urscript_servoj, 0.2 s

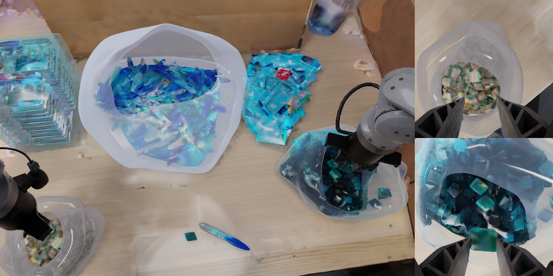R joints 23 -17 -49 -102 162 32 -57, 353 -357 136, 0 0 -100, -46 -89 0, 21. L joints -53 -61 93 -119 -111 27 -10, 307 279 175, 0 0 -100, -68 -73 0, 30. Camera 97 -15 843, 46 -7 -88, -14 -99 0
servoj([0.3942, -0.3028, -0.8481, -1.7769, 2.8319, 0.5578, -0.9862]) # right
rq_move(191) # right
servoj([-0.9320, -1.0660, 1.6213, -2.0822, -1.9293, 0.4648, -0.1755]) # left
rq_move(163) # left

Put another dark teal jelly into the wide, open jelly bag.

servoj([0.3811, -0.3118, -0.8524, -1.7711, 2.8213, 0.5489, -0.9692]) # right
rq_move(194) # right
rq_move(164) # left
